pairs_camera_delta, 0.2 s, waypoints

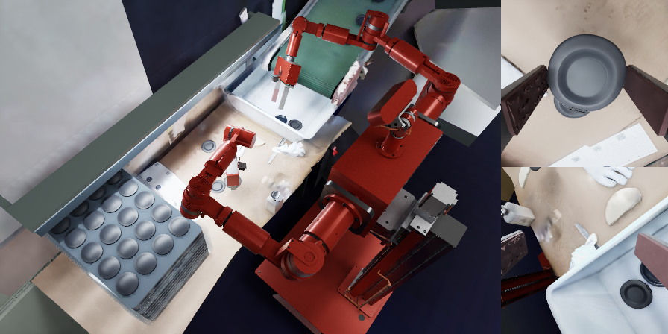R 110 -262 1427, -24 88 40, -22 -45 86, 94. L -70 51 1389, 0 54 84, 10 84 -53, 64. Camera 1281, 0 -53 -85

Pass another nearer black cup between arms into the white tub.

R: position x=-11 y=-49 z=-76 rotation rx=-23.0 ry=-1.5 rz=+9.7 grip=+1 | L: position x=+0 y=+0 z=+0 grip=-7
